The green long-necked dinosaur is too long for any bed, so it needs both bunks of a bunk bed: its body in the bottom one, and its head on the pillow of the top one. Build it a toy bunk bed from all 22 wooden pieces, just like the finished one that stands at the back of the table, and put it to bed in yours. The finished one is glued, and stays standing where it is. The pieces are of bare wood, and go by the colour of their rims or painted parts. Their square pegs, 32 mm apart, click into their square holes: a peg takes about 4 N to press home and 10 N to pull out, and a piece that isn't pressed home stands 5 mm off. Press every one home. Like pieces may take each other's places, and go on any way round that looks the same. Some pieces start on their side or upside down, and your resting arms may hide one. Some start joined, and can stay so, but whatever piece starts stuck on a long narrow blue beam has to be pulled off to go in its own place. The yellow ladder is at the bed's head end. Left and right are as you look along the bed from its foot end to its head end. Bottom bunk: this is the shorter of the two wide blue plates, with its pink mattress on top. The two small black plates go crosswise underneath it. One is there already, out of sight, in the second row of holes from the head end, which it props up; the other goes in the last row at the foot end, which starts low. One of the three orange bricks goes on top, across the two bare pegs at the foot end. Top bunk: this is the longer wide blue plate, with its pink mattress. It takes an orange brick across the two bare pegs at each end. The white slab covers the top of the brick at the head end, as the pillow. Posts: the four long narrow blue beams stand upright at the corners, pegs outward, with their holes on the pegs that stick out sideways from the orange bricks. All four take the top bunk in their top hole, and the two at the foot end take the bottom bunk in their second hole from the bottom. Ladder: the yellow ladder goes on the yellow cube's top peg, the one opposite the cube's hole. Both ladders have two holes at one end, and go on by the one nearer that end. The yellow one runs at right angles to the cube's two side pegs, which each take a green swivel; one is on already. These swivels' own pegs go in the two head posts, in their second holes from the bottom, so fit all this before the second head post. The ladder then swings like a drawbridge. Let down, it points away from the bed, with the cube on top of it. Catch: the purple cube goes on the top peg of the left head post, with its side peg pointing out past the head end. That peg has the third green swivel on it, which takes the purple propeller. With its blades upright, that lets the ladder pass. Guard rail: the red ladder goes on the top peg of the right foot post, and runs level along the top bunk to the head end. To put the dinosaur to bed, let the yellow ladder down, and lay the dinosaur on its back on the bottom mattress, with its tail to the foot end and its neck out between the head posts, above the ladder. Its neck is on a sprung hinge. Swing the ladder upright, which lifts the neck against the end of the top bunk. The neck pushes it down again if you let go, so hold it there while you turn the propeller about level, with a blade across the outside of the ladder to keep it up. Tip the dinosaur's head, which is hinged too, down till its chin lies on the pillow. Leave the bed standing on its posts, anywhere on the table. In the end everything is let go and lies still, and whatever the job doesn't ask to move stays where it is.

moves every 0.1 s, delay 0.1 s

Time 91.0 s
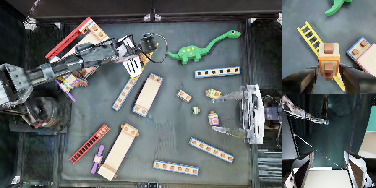C584 R542623247402480500500499400060 L491691303536592513459503591031

L506495501497495498490
L505496502
L505497501
L505497501
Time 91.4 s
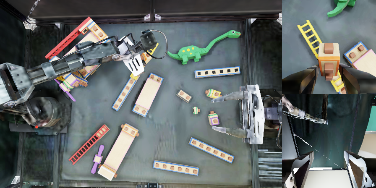C584 R542623247402480500500499400060 L492691302537592512455506589031

L505497501
L504497501
L503498500
hold
